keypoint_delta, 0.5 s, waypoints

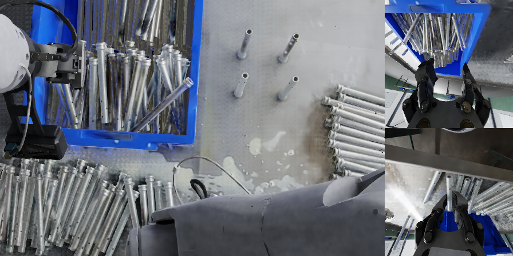R -33 944 -15, -2 99 12, -99 -1 -12, 10. L -188 743 205, 15 97 20, -99 14 6, 60. Camera 968, 0 99 16, 100 0 0

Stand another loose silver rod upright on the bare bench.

R607457546409492449433479468 L500500500500500500500500500
